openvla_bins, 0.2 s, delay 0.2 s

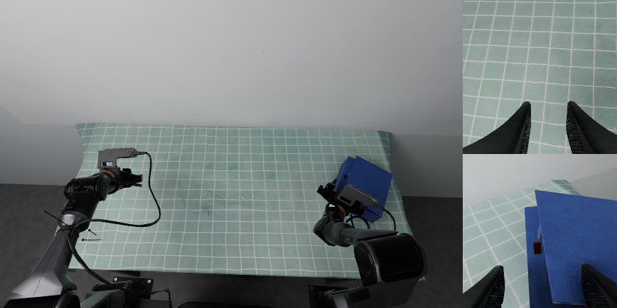R 374 112 864, 49 -45 74, 84 47 -27, 60. L -333 63 800, -10 -10 99, 99 -4 10, 29. Camera 911, 0 -50 -87

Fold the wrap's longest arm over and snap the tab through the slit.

128 130 132 128 127 129 154 128 128 128 128 128 128 76
